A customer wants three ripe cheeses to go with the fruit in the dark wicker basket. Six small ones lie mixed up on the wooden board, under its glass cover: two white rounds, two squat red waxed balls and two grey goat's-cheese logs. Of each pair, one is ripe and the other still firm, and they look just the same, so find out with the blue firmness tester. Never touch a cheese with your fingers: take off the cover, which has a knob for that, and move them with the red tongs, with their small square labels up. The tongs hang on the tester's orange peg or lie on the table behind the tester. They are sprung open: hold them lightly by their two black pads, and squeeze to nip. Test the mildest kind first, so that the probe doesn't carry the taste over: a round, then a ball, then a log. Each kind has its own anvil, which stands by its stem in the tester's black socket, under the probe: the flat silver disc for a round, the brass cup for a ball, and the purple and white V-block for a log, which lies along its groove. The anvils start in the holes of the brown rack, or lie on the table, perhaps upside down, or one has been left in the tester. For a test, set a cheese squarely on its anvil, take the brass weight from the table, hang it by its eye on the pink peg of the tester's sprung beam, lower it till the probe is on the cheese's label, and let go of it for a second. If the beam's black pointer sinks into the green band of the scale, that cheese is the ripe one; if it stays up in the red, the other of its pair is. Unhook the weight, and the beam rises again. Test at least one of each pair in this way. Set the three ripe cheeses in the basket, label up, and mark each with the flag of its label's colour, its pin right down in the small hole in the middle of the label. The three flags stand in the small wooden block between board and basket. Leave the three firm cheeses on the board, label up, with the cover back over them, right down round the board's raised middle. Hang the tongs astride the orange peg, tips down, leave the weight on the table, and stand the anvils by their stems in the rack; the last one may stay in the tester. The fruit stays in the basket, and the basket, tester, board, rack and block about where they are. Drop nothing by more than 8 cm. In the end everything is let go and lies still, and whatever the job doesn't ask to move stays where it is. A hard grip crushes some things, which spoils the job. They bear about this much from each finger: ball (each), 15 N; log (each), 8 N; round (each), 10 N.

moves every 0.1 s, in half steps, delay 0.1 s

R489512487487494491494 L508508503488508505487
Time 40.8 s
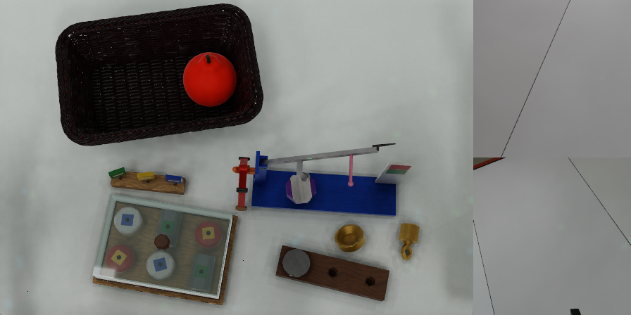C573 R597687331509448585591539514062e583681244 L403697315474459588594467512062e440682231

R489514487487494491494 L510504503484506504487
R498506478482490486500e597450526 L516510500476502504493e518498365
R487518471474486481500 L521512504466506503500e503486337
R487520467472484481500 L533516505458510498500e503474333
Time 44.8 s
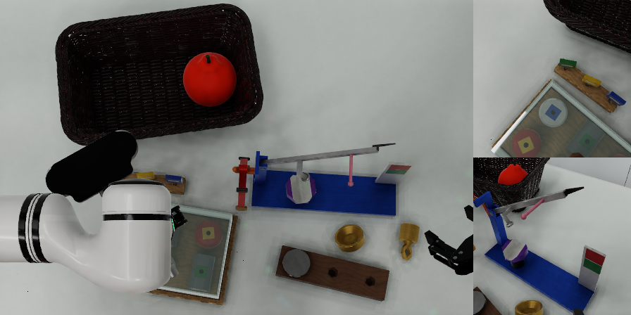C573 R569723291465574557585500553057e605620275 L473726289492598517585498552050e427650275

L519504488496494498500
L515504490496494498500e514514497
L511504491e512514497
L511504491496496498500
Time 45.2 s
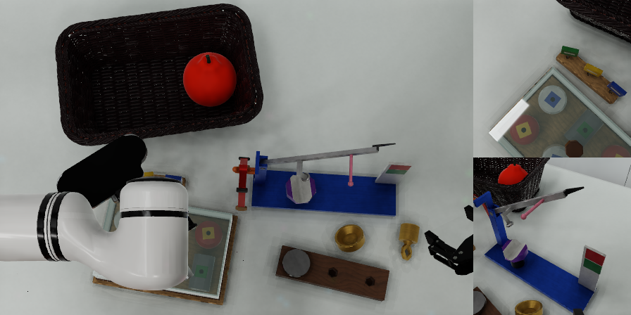C573 R569723291465574557585500553057e605620275 L476727286492599514583499556050e431652275

L509504493496494500500
L509504493
L509502493498498498500
L504500498
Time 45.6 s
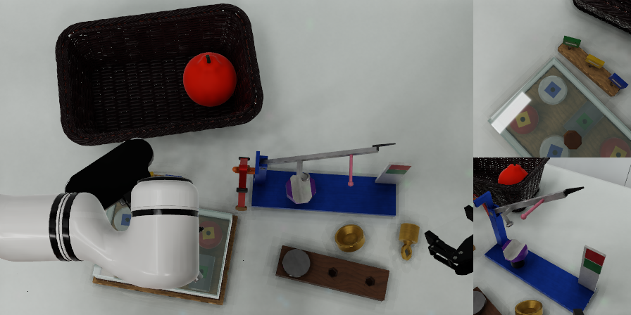C573 R569723291465574557585500553057e605620275 L478728285492599512581500558050e433653275

hold
hold
hold
R473508509500494500500 L490528503
R447516517502488502500 L481554506500502500500
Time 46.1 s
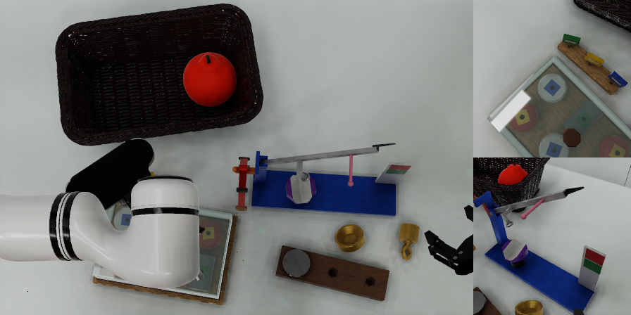C573 R568724291464574557585500553057e604621276 L478729285492599511581500559050e433654275

R436520523502484504500 L475564513
R438522518502484502500 L480562518
R436520521504484502500 L486548516
R436520519502484502500 L491534509
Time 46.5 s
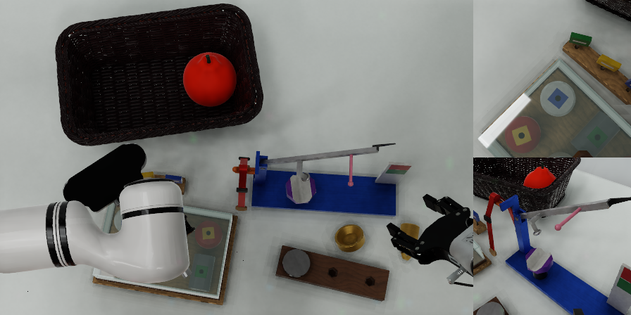C573 R556727295457572554578500562057e597624280 L474741288492599511582500558050e429657271

R438520520502484502500 L496516504500500500460
R436518521502486504500 L498504500500500500460
R438520520502486504500 L502500500500500500463
R438520518502484504500 L500502500500500500480
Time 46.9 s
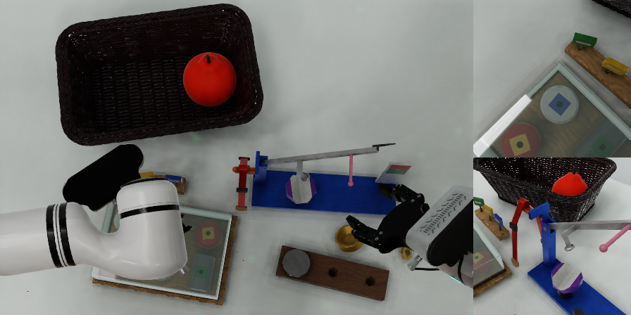C573 R543731300450570550571500570057e589627283 L473744288492599511581500558020e428658270

R436520521504484502500 L500500500500500500480
R438518518504486502500 L500500498500500500480
R461512510500492502500
R488504503 L500490500
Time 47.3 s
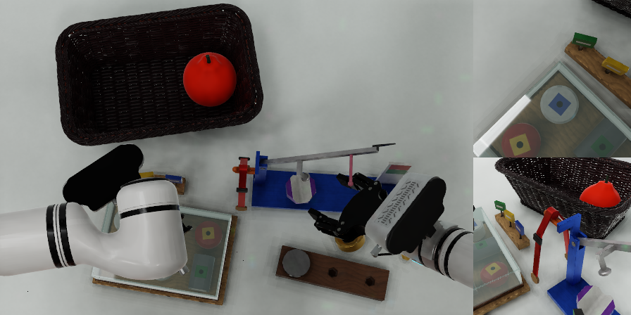C573 R531735303444569546563500577057e582629285 L473744288492599511581500558020e428658270

L500478500
L500468500
L500468504
L500472504
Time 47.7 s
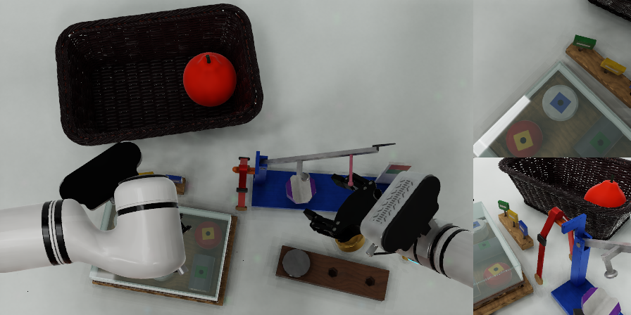C573 R530736303443569545563500578057e582629285 L473740288492599511581500558020e428656271

L500476504
L500480504
L500484504
L500484504
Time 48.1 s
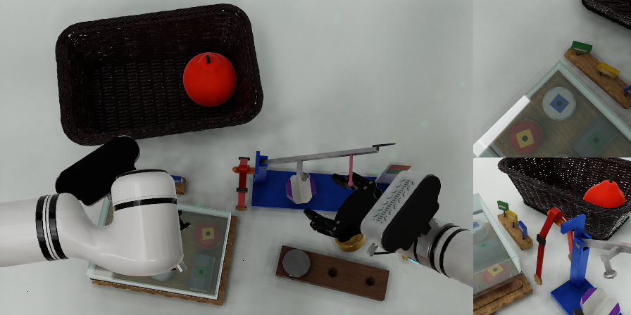C573 R530736303443569546563500578057e582629285 L473736288492599511581500558020e428655272

L500484504
L500486504
L500488504
L500492504
